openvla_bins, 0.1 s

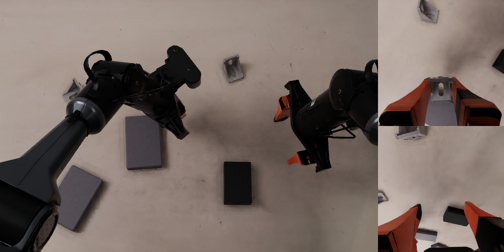R 186 22 871, -26 34 90, 27 92 -27, 76. L -30 -36 905, 34 15 93, 55 76 -33, 35. Camera 899, 0 -37 -93

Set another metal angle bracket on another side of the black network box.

132 124 129 130 135 122 166 131 136 124 128 132 137 0
